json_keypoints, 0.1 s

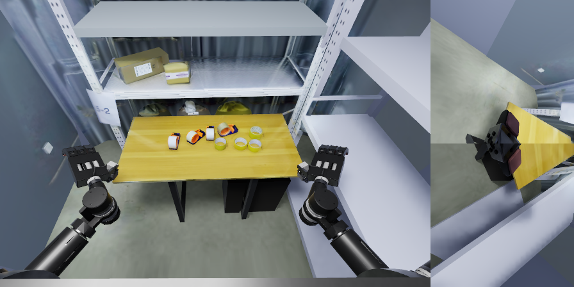R 626 -480 310, 78 17 -61, 17 -98 -6, 117, tips -37 84 167, 69 210 227, 66 238 202, 64 257 170. L 621 517 309, 77 -14 -62, -15 -99 4, 122, tips -34 -91 164, 69 -223 214, 64 -250 188, 61 -267 155. Base. Camera 113 -3 1094, 67 -1 -75, -1 -100 1
{"right": {"points": [532.4, -501.4, 382.2, 613.7, -413.1, 313.8, 637.4, -547.8, 305.2], "thumb": [-37.3, 84.4, 166.9], "index": [68.6, 210.4, 226.9], "middle": [66.4, 238.4, 202.3], "ring": [64.4, 257.2, 169.7]}, "left": {"points": [528.5, 533.8, 383.7, 610.1, 446.8, 311.5, 631.7, 587.0, 306.5], "thumb": [-34.2, -91.0, 164.0], "index": [69.1, -223.0, 214.2], "middle": [64.3, -249.8, 188.5], "ring": [61.1, -266.9, 155.2]}, "base": [0.0, 0.0, 0.000]}

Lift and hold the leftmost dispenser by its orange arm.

{"right": {"points": [532.6, -501.3, 382.4, 613.9, -413.0, 314.0, 637.6, -547.7, 305.5], "index": [67.9, 210.3, 226.8], "ring": [63.5, 257.0, 169.6]}, "left": {"index": [68.7, -222.9, 214.1], "middle": [63.8, -249.7, 188.5], "ring": [60.8, -266.8, 155.1]}, "base": [9.1, 4.3, -0.003]}
